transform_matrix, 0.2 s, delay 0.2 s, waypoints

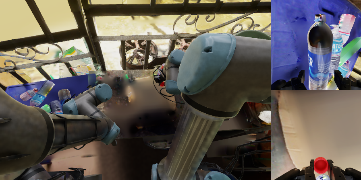R 549 -225 38, 13 1 -99, 10 99 2, 29. L 408 293 71, 16 64 -75, -31 75 58, 63. Camera 78 8 867, 46 -6 -89, -4 -100 5
right matrix: -0.987 0.102 0.125 0.549 0.103 0.995 0.005 -0.225 -0.124 0.018 -0.992 0.038; gripper: 0.029
left matrix: -0.938 -0.308 0.155 0.408 -0.140 0.751 0.645 0.293 -0.316 0.583 -0.748 0.071; gripper: 0.063

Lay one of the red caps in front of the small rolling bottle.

right matrix: -0.987 0.103 0.126 0.551 0.104 0.995 0.005 -0.225 -0.124 0.018 -0.992 0.029; gripper: 0.000
left matrix: -0.939 -0.309 0.152 0.410 -0.143 0.750 0.645 0.302 -0.313 0.584 -0.749 0.062; gripper: 0.087
